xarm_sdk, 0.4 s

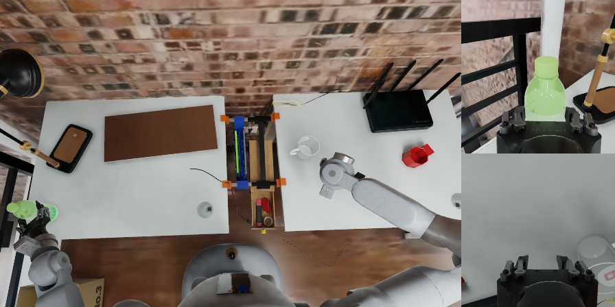R 448 -403 90, 33 -30 -89, 48 87 -11, 50. L 321 717 131, 67 61 -42, 68 -73 1, 63. Camera 168 5 1148, 31 -1 -95, -4 -100 0
right.set_servo_cartesian([448.3, -402.8, 89.6, -173.0, 25.7, 153.9])
right.set_gripper_position(418)
left.set_servo_cartesian([320.8, 717.5, 131.4, 178.6, -65.3, 44.1])
left.set_gripper_position(523)

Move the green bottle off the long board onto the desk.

right.set_servo_cartesian([448.4, -402.7, 89.3, -173.0, 25.7, 153.9])
right.set_gripper_position(421)
left.set_servo_cartesian([319.6, 718.9, 121.3, 179.6, -64.9, 43.5])
left.set_gripper_position(187)
